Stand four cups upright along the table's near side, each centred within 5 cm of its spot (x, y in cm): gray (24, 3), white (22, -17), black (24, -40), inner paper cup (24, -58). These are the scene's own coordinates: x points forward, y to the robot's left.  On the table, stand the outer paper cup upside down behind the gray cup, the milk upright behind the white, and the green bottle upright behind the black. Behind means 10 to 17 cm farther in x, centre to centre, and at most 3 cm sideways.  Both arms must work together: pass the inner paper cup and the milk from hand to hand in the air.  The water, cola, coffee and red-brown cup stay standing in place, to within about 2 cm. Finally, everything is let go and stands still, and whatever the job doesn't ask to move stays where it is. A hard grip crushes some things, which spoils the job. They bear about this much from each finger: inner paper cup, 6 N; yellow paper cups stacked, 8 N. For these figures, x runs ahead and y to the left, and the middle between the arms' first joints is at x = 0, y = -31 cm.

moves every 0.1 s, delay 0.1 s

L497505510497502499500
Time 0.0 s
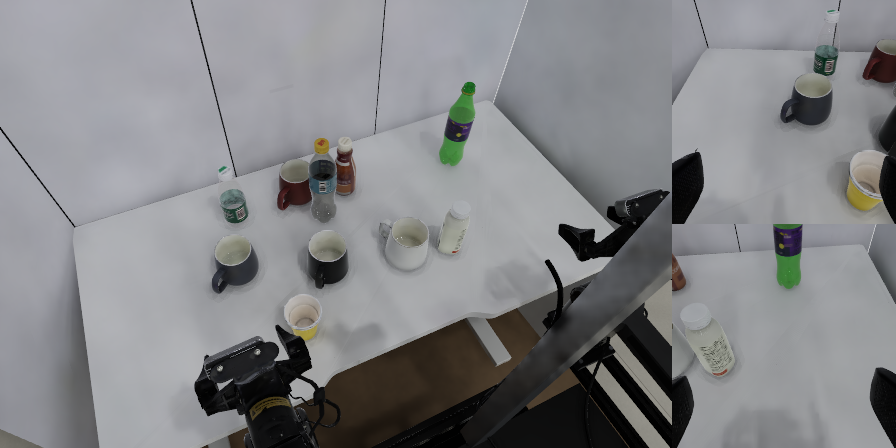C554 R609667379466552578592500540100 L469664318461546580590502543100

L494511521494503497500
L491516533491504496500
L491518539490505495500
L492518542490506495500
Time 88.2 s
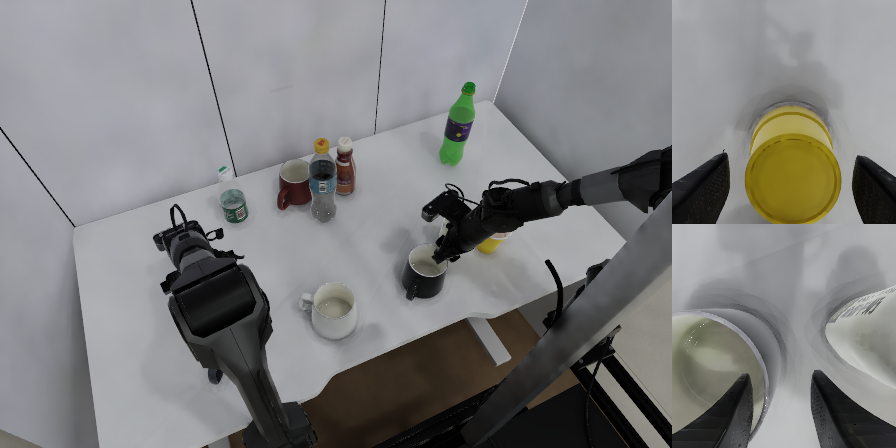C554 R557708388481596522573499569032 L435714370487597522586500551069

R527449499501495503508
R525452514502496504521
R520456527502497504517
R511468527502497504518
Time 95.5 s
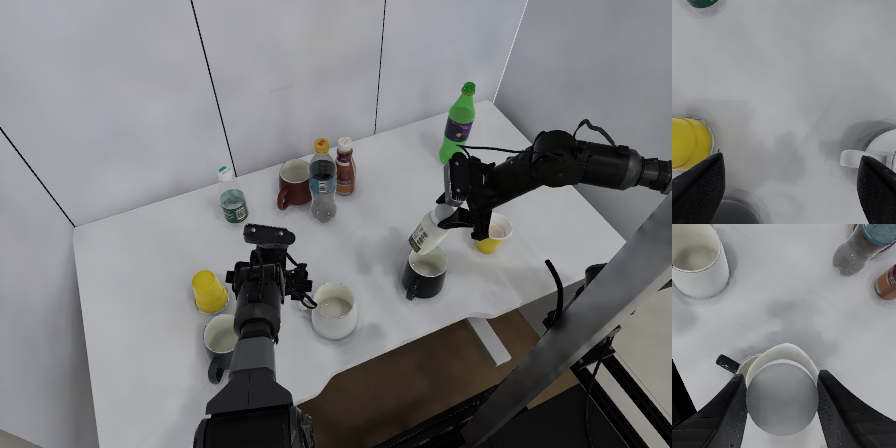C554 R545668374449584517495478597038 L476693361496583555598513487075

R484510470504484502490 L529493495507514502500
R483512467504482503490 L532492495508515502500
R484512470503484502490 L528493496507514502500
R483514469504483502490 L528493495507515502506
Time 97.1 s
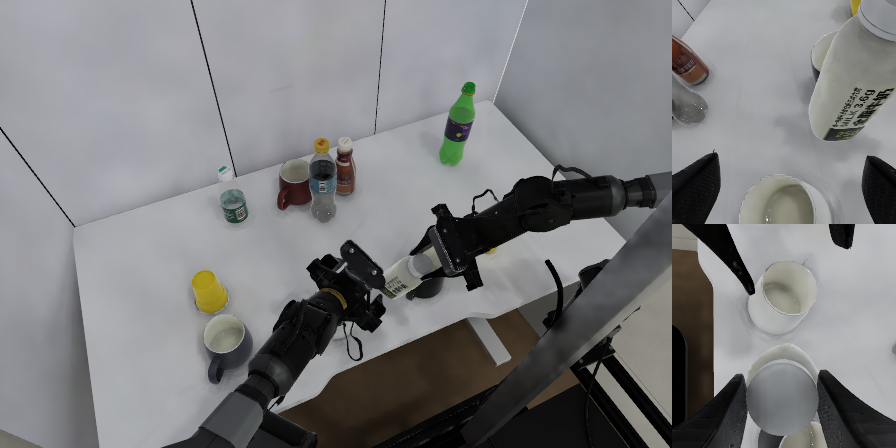C554 R536674354440580503463469587038 L516681352538564567568530433080

L521494497505510499500
L518495498505508499500
L516497498503506499500
L513498499502505499500
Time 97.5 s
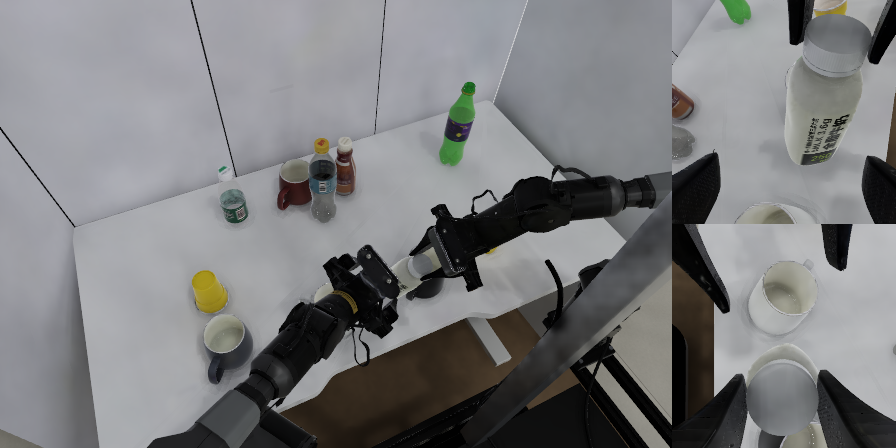C554 R536674354440580503463469587038 L522678351545560567562533429080

L511499499502504500500
L511498500502504500500
L512497500502504499500
L511498501502504499500
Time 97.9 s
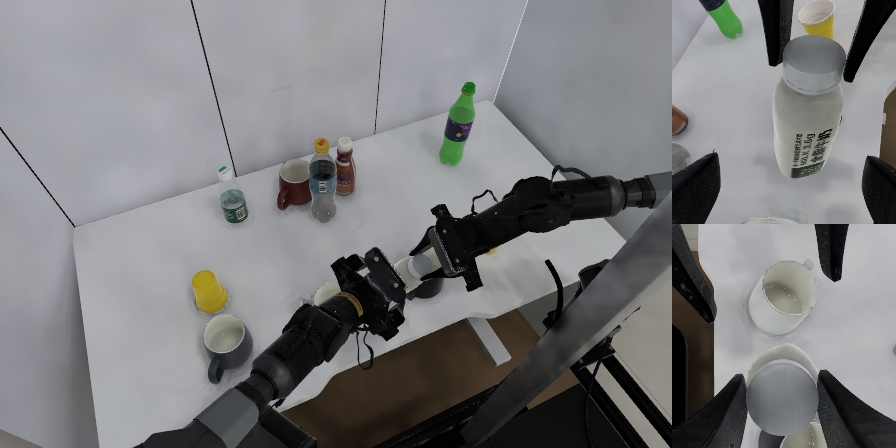C554 R536674354440580503462469587038 L525677350548558566558535427080

L508498501502503499500
L505499501
L504500502
L503501502
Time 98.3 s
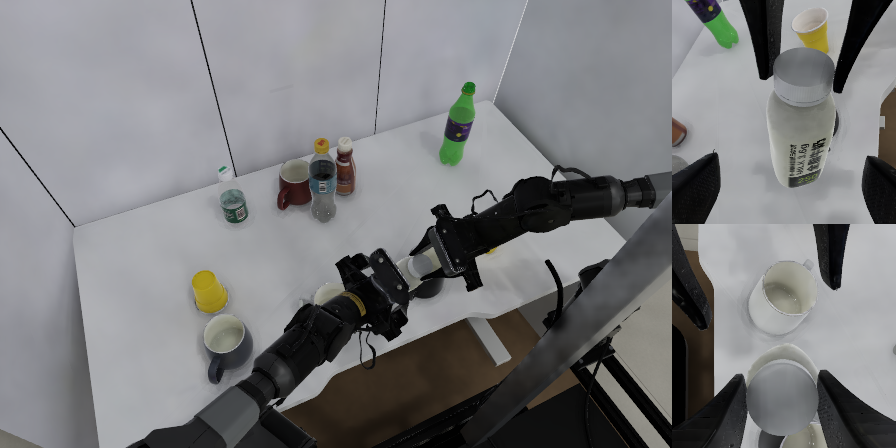C554 R536674354440580503462469587038 L526677350550557565556537426080

L503501502
L502501502
L502501501
hold
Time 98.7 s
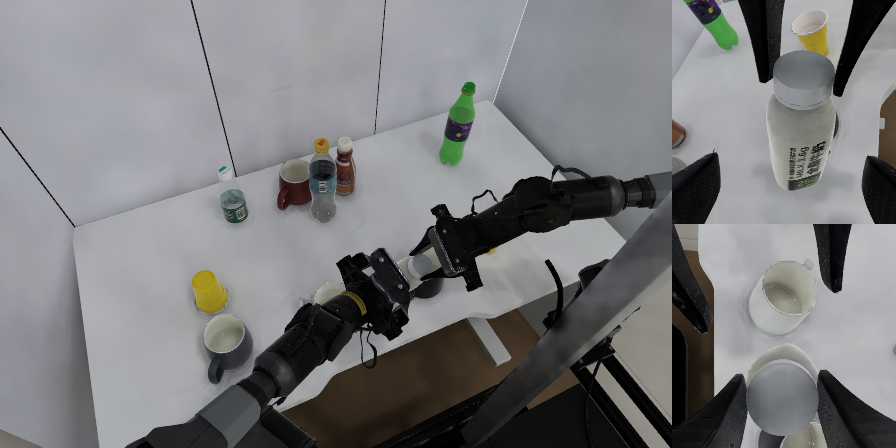C554 R536674354440580503462469587038 L526677350550557566556536426080

hold
hold
hold
hold
L502503502
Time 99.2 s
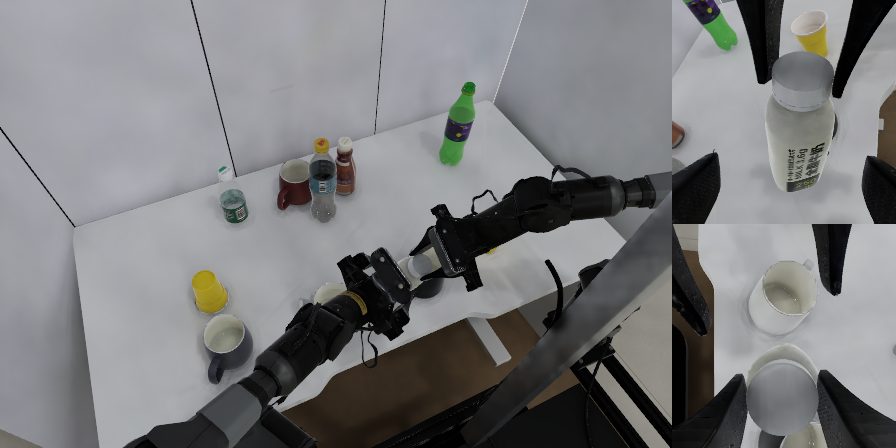C554 R536674354440580503462469587038 L527677350550557565557536426080

L505506504
L510513508
L514518510
L514519512
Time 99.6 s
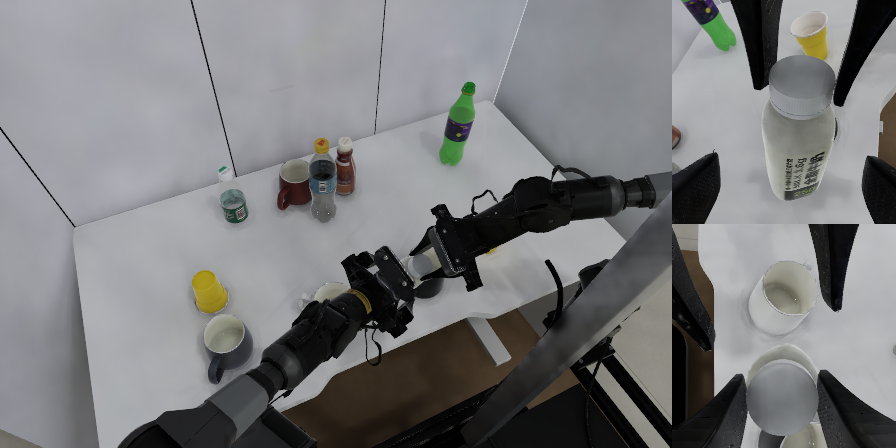C554 R536674354440580503462469587038 L530680353551556565557535426080

L512518512
L510514511
L506509507
L505506506
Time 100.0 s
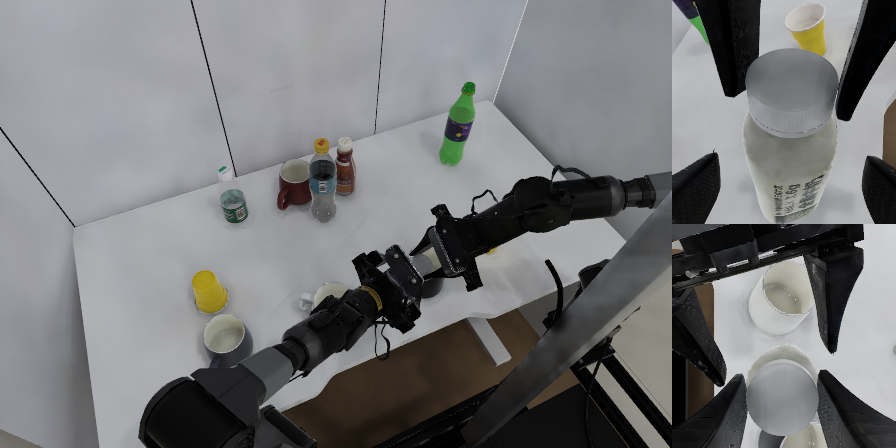C554 R536674354440580503462469587038 L533686357550558564556535425080

L505505505
L505504506
L505503506
L505503507
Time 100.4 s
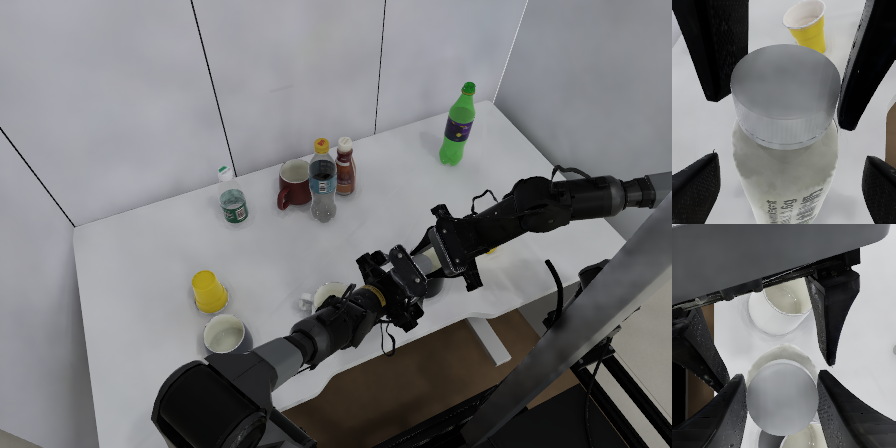C554 R536674354440580503462469587038 L535688359550558564556535425080

L505503507
L504503505
L502501503
hold
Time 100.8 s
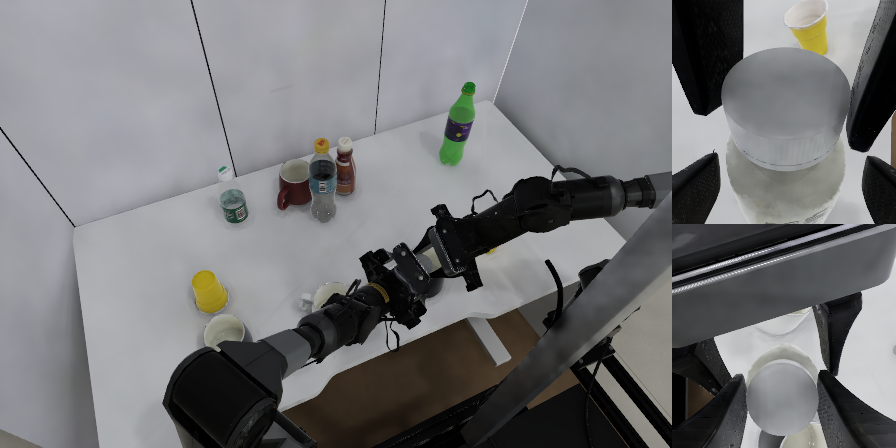C554 R536674354440580503462469587038 L536689360550558565556535425080

L500499501500500500463
L500499501500500500463
L500499500500500500477
L501499499500500501489
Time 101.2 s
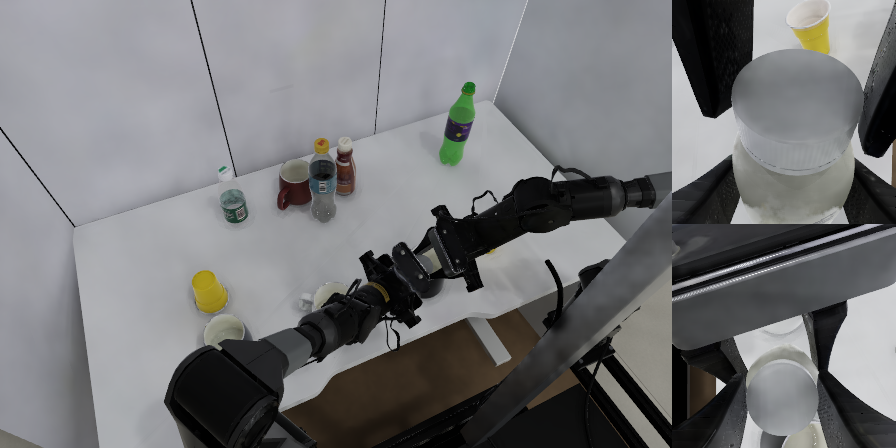C554 R536674353440580502462469587038 L536689361550558565557535426055

L501499500500500501490
L501499500500501501490
hold
hold
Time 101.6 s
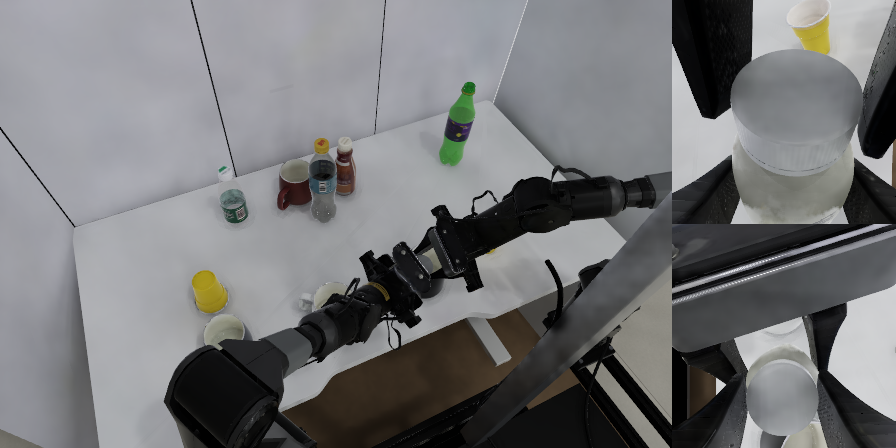C554 R536674353440580502462469588038 L536689361549558565557535426055

hold
hold
hold
R500500500500500500520
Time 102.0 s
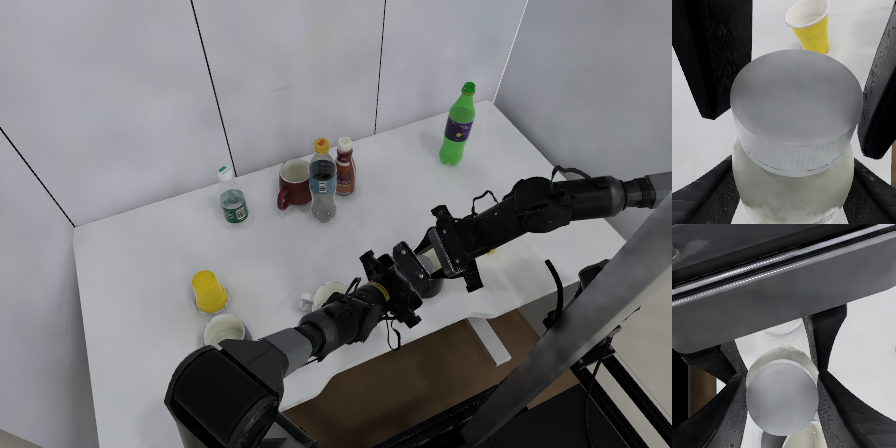C554 R536674353441580502463470588038 L536689361549558565557535425055

R500500500500500500520
R500500500500500500512
R502502500 L499496502
R503503500 L499496502
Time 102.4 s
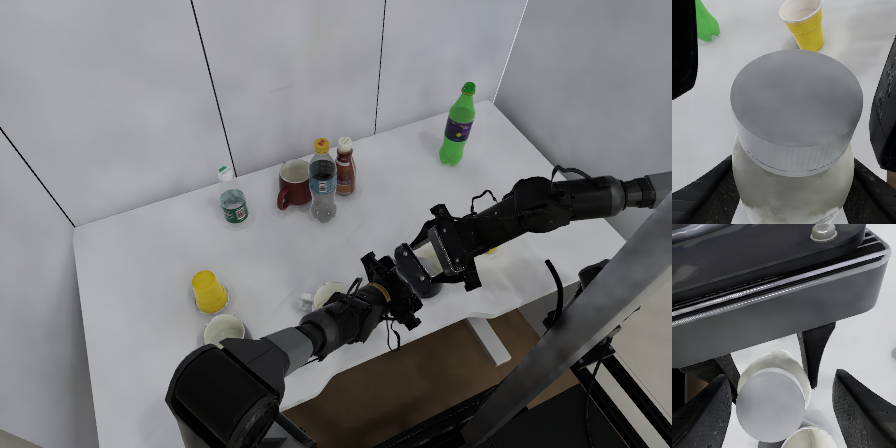C554 R535674353439579503463469587057 L536690360549560563555535424055

R503503500 L499496502
R507497500 L499496502
R512492499 L499497502
R520480499 L499497502
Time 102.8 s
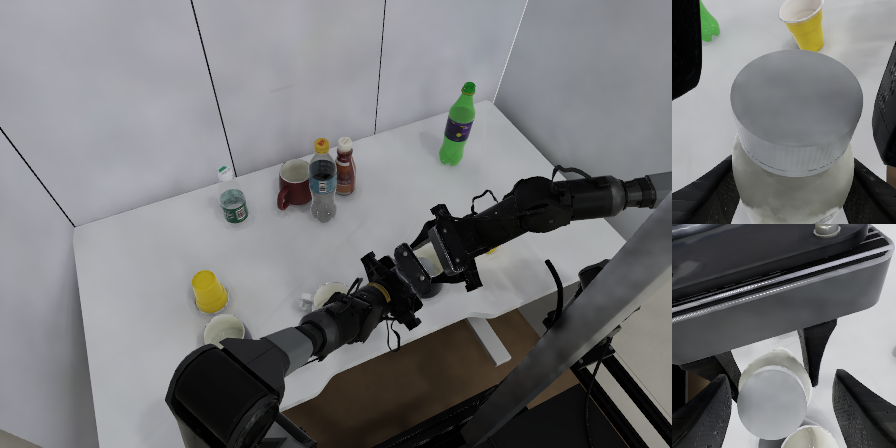C554 R537673353440580502463469587057 L536690360549560563555535424055

R526471499 L499497501
R520478499
R512489500
R505498500
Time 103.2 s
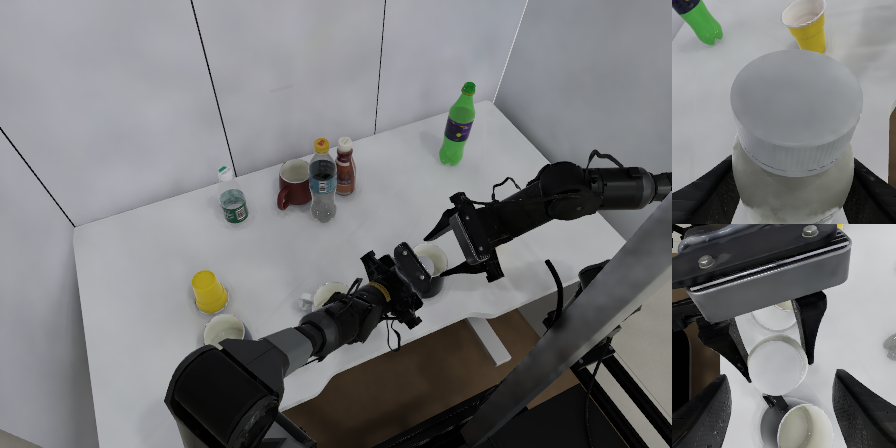C554 R542665353439579502463469587057 L536689360550559564556535425055

R503500500
R502500500
R502499500
hold
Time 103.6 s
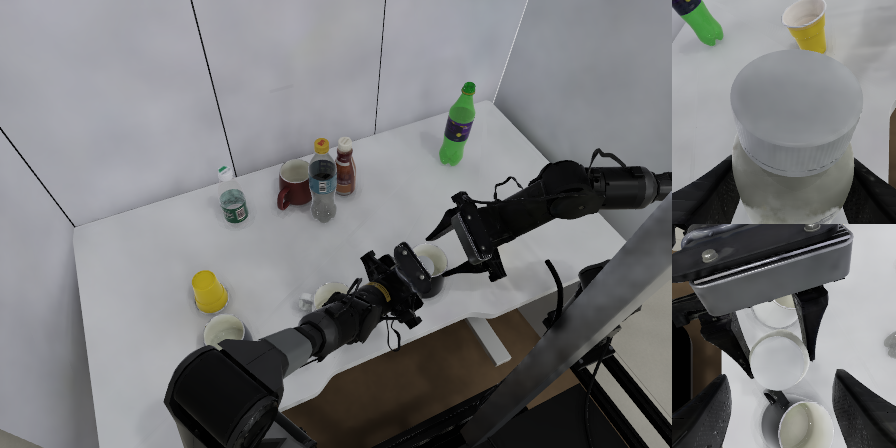C554 R543665353440580502463469587057 L536689360550559564556535425055

hold
hold
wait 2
R502502508500503501500 L498498504499497498490
R505504516499507503500 L496494507498495495490
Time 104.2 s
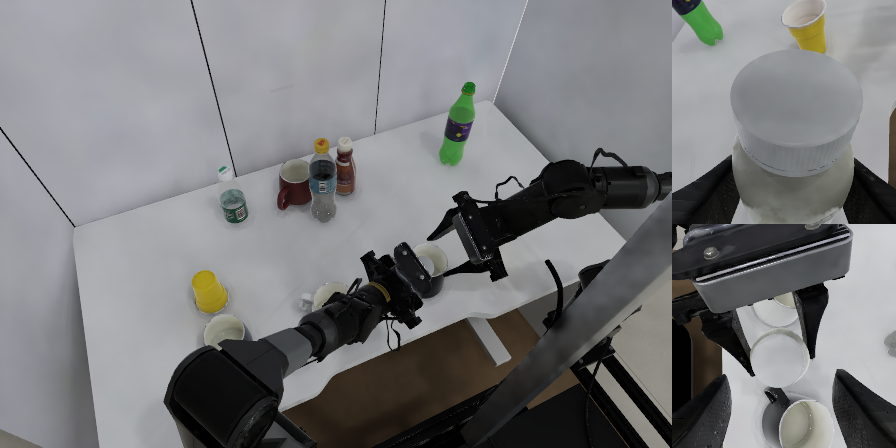C554 R543665353440580503463469588057 L536689360550559564556535425055

R508508528499513505500 L488497517497490493490
R510512537499517507500 L482500525496486491490
R508511531499515506500 L485501524497488493490
R509510532499515506500 L483506525498487494490
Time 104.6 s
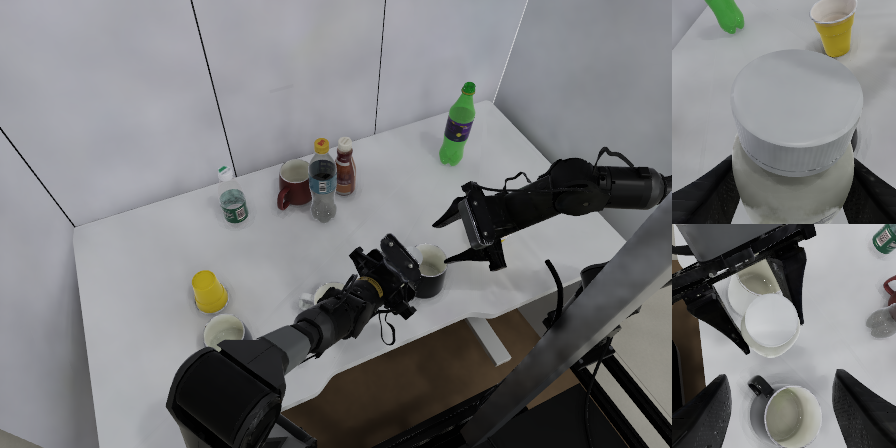C554 R546667363436576511479468592057 L530689366545557569568528432055

R510510535499516506500 L479510528498485494490
R509510532499515506500 L480510525498486495490
R509510533499516506500 L475512525498485495490
R510510534499517507500 L472513526498485494490
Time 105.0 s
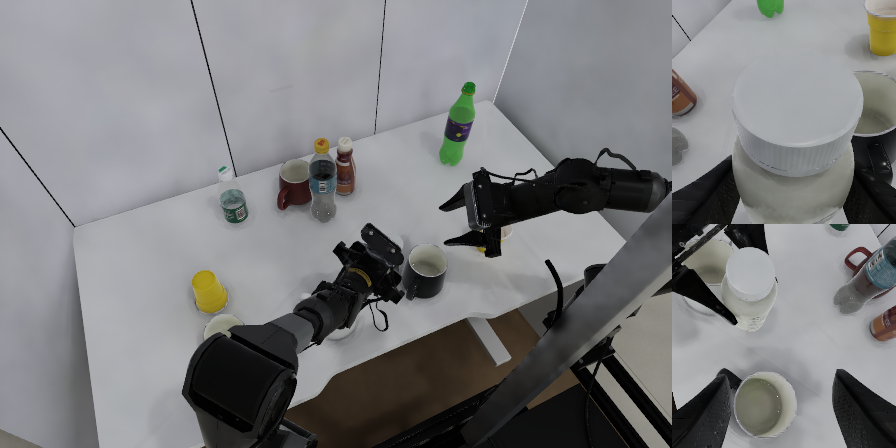C554 R548669374434572522496468595057 L524692373537557574578524443055

R509510532499515506500 L475512523499486494490
R511510533500515506505 L471513522498485494490
R512510535500516506505 L469514521499485495490
R511510532499515506500 L471514518498486495490
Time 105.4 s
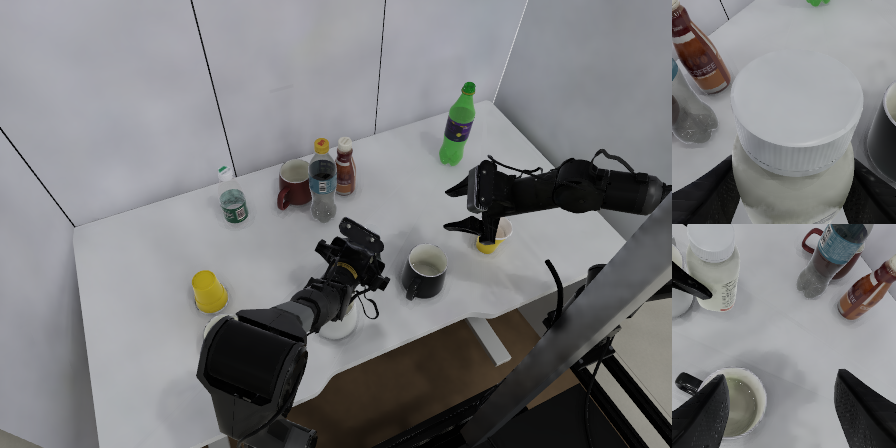C554 R551672386435568534515468594061 L514696381527556579588520456055

R511510534499516506500 L467514517499485494490
R512512536499517506500 L464514516499484493490
R511513534499516505500 L467514514499485493490
R512515536499516505507 L465515511499486493490
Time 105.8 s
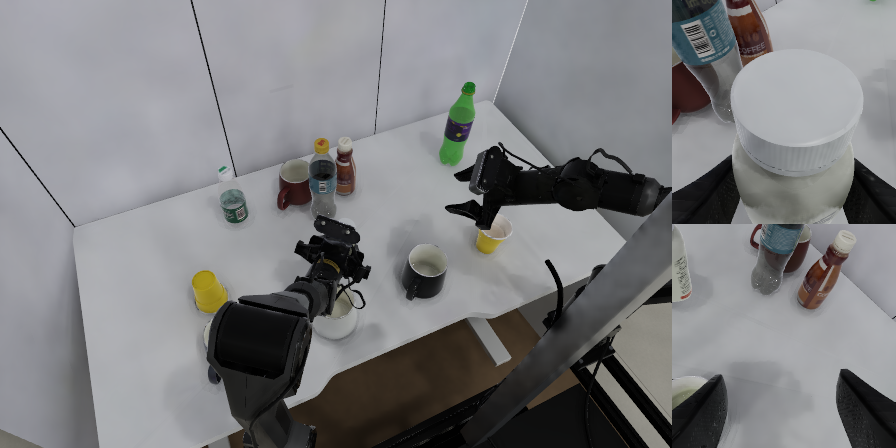C554 R555672397437563545535470589061 L502699386516554583595514473055

R514516539499516505507 L464517509499485493490
R514516536499515505500 L468516507499487494490
R514516536499515505505 L473518505499488493490
R514515538499515505505 L478521503500489493490
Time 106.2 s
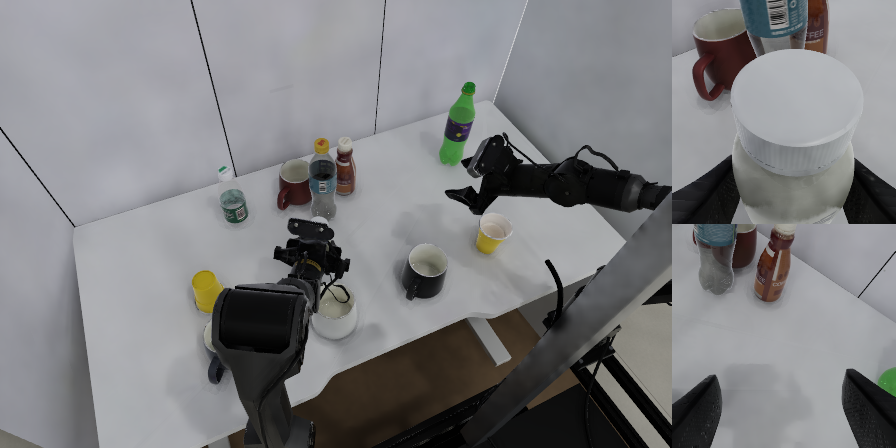C554 R559676409442560555551473582070 L490703389506553584599508488055

R515515538500515505500 L481522502500490492490
R516515539500515505506 L489519501499494495490
R516515540500515506506 L495515500499497497490
R517516541499515506500 L499513499
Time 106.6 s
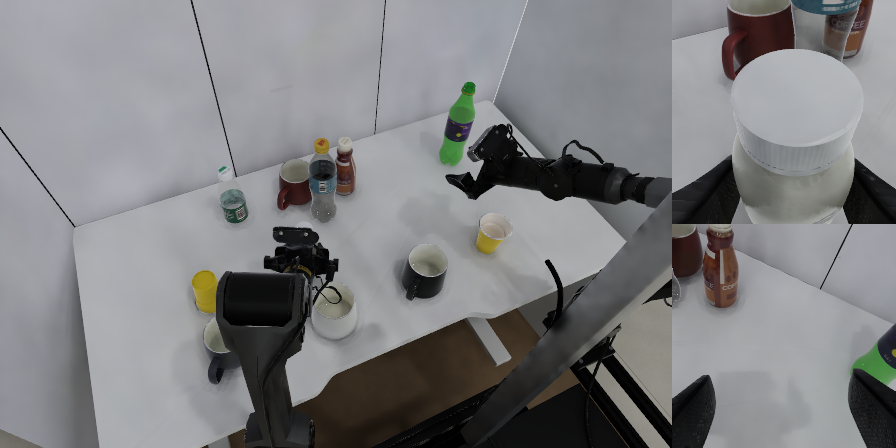C554 R563679423449557565566476572077 L486709390502553585600502497055

R517514542499515507506 L501510499
R517512543500514507506 L501508498
R516509543501514508500 L501506498
R511506531502510506500 L501505498
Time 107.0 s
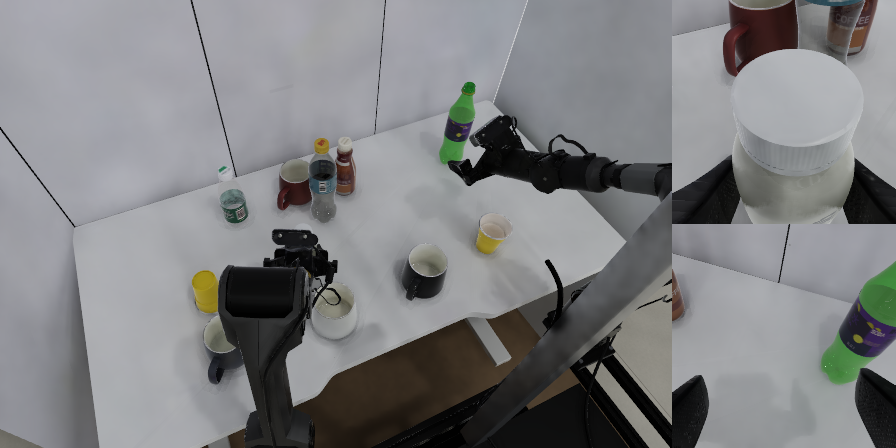C554 R569683437457555572578482560083 L486710390502552585600502497055

R512506531502510506507 L501505498499500499522
R515507535501511507507 L501505498499500499522
R518508538501512508500 L501505498498500499514
R514507530500510507500 L501509496496501499500
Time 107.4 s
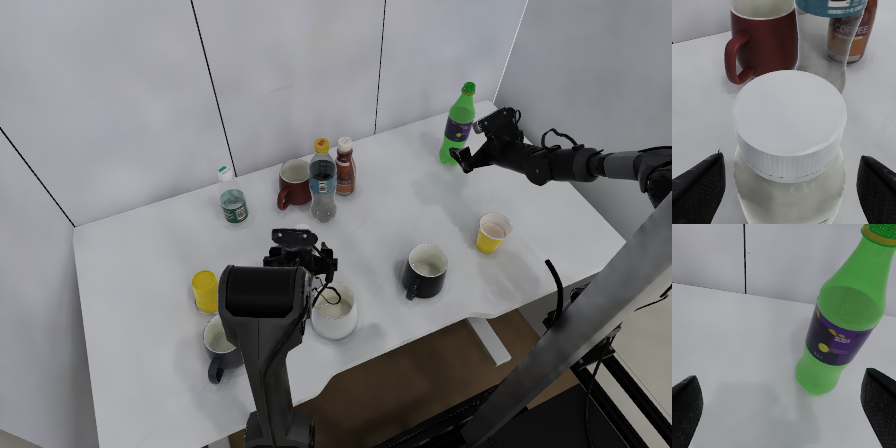C554 R574685449464551578587488548089 L486709391502550587600501497075

R511506525500508506500 L501509496496501500500
R508506523500507505500 L500508496497500500500
R507506521500506505500 L499507497
R507506518500506505500 L499504497
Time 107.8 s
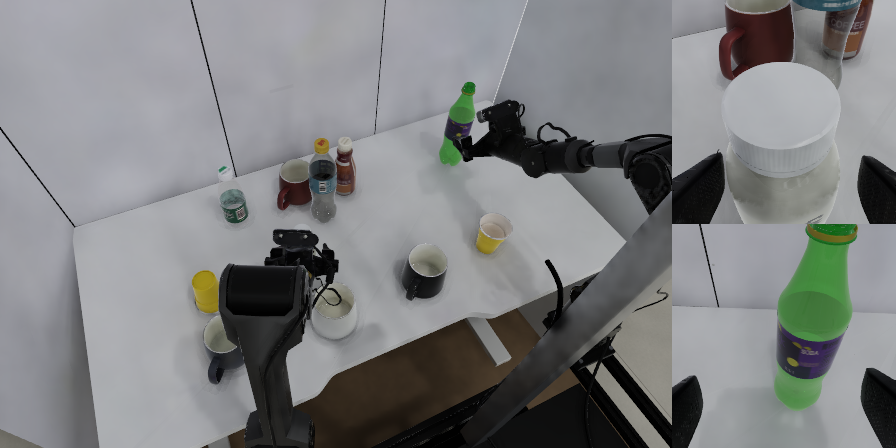C554 R576687455466550580590492543089 L486710391503551586600501496075

R506506515500505505500 L499503498
R505505513500504504500 L499501499
R505504511500504504500
R505504511500504503500
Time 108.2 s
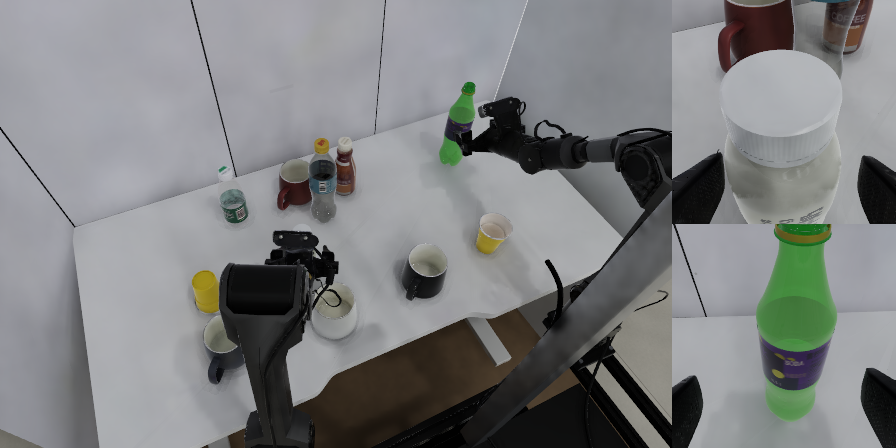C554 R577688459468549581592496539089 L486711390503552585600501496075

R504504510500503503500
R504504510500503503500
R503504507501503502500
R502503505
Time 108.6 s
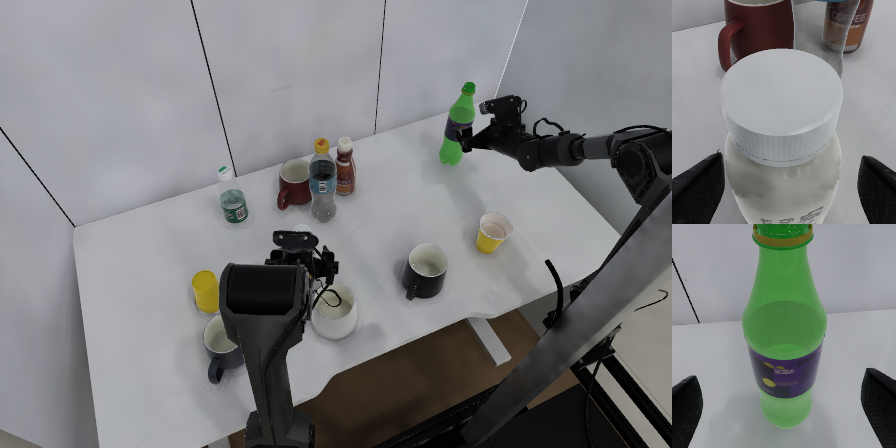C554 R578688462469549582593498536089 L486711390503552585600501496075

R502503503
R501503502
R500503501
R500503501
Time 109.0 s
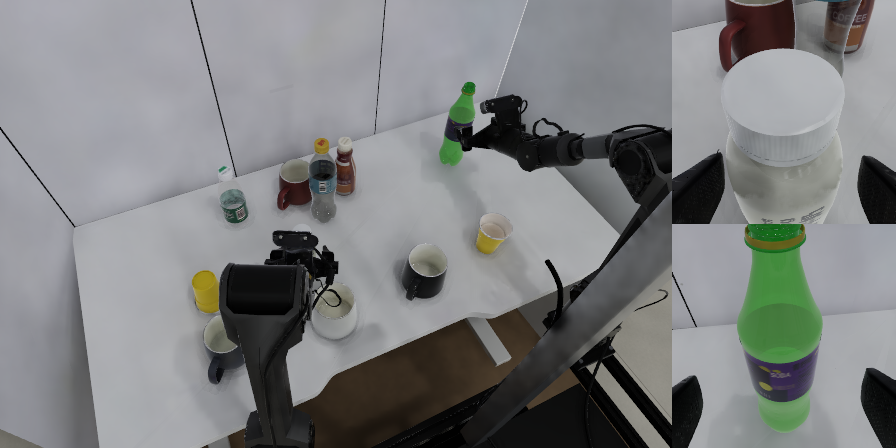C554 R579688462470548583594499535089 L486711390503552585600501496075

R501503501
R501502500
hold
hold
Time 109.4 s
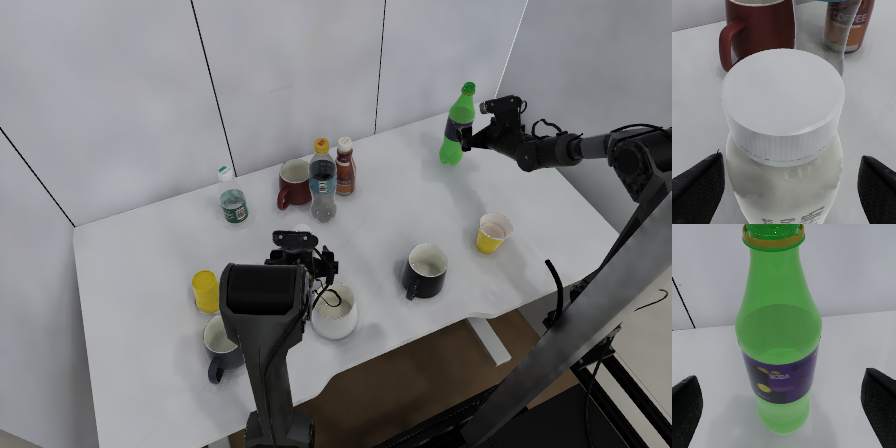C554 R579688463470547583594498535089 L486711390503552585600501496075

hold
R499503503
R498505506
R495509513
R492509521
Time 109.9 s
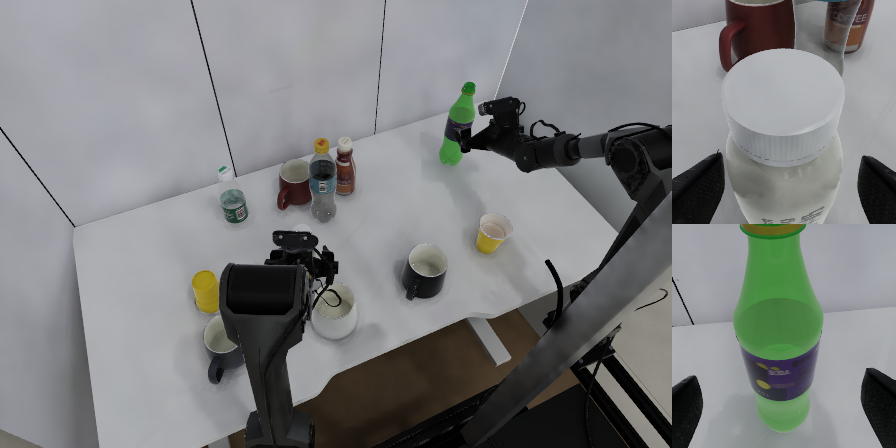C554 R578691464470549582594498535089 L486711390503552585600501496075

R491509525
R490508527
R490508527
R491507526
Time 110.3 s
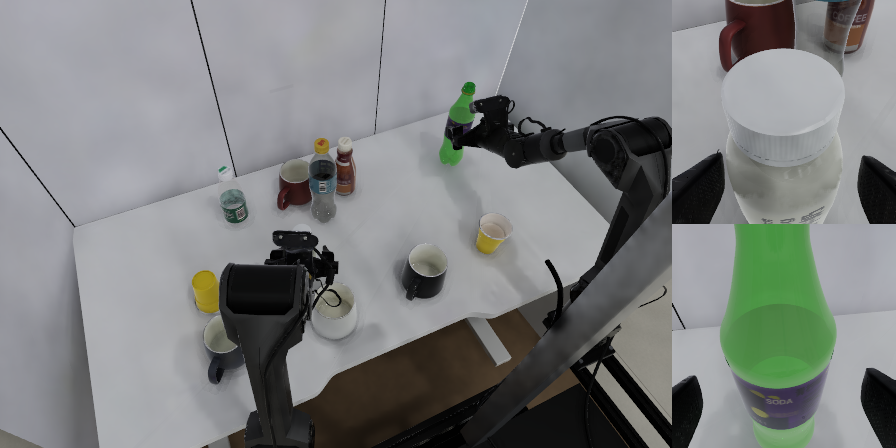C554 R575696472470549582594498535089 L486711390503552585600501496075

R493504518
R496500510500499501466
R498498505500499501466
R499497503500500501480
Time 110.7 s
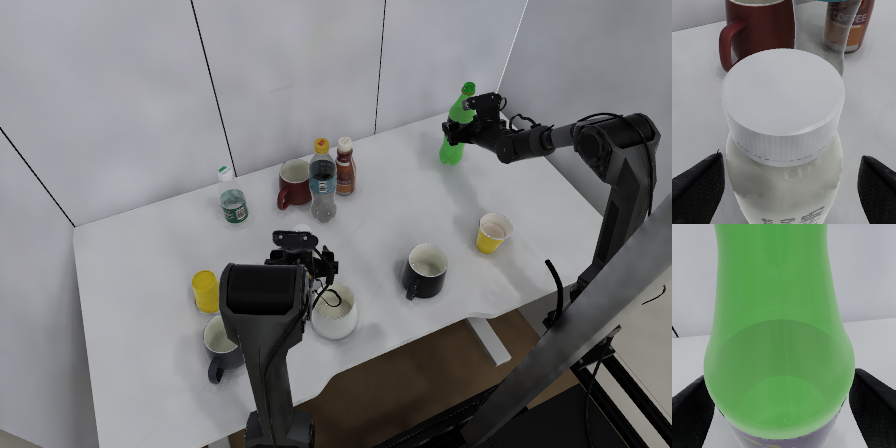C554 R573697476470548582594498535062 L486711390503552585600501496075

R500498502500500500494
R500498502500500500494
R500498502500500500494
R500494502500500500504
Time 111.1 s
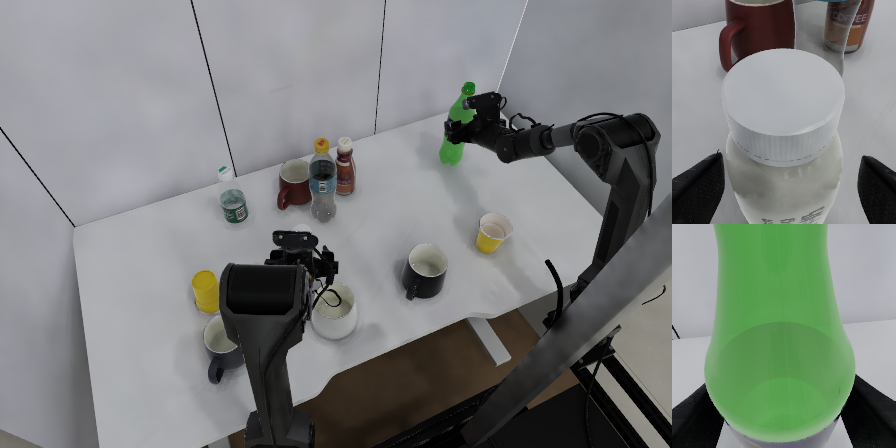C554 R573697476470548582594499535062 L486711390503552585600501496075

R500489501
R500479501
R500470500
R500471501
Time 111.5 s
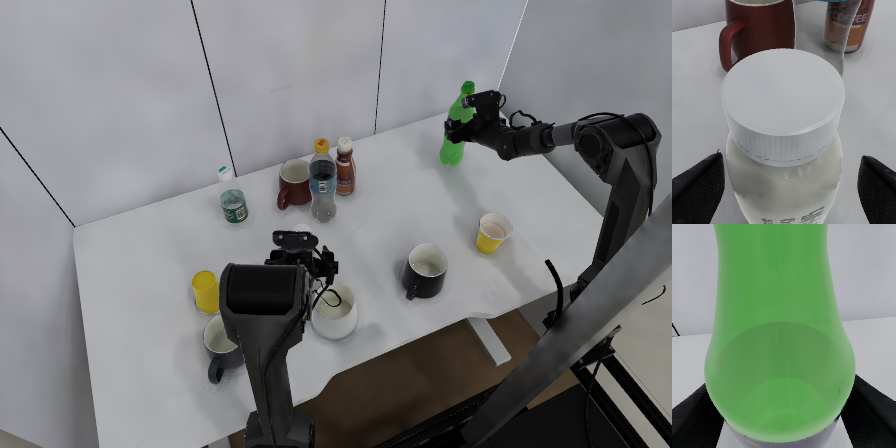C554 R574697476470552580593499536062 L486711390503552585600501496075

R500472503504500502500
R499474505506500503500
R499476505507500502500
R498476505507500502500
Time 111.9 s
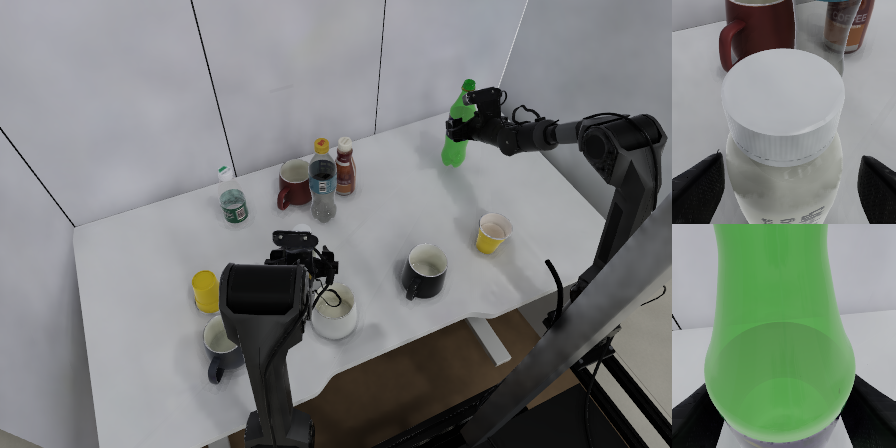C554 R574696475471554579593499536062 L486711390503552585600501496075

R498476505507500502500
R498479504506500502500
R499484503505500502500
R499492502
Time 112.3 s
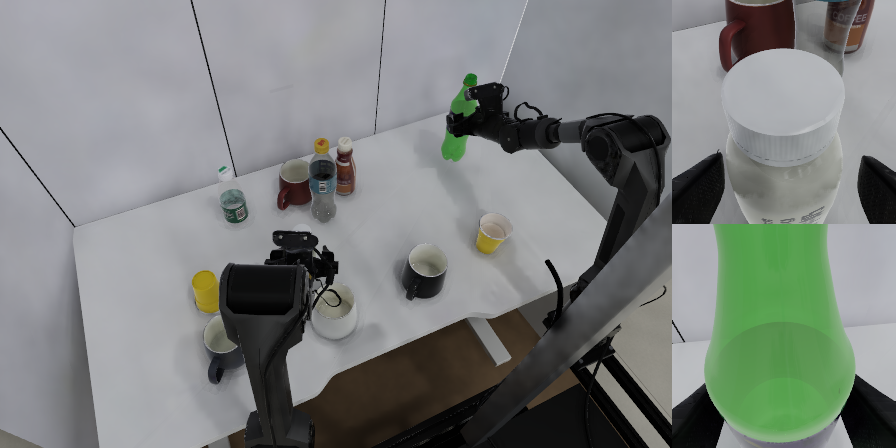C554 R573691477470549582593499536062 L486711390503552585600501496075

R499497501
hold
hold
hold
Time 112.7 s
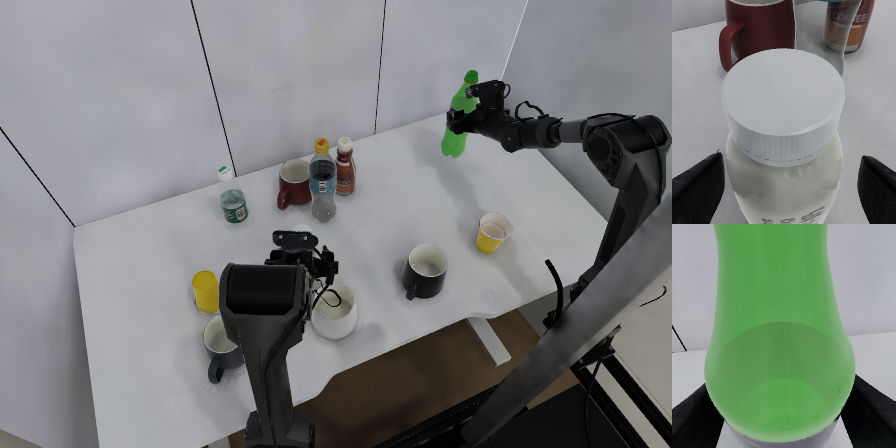C554 R573690477469548582593499536062 L486711390503552585600501496075

R495497493500499500500 L500494495
R490493486500497500500 L500488491
R483496475499494499500 L499480486
R476503466498492499500 L499475482
R473509461498491499500 L499473481
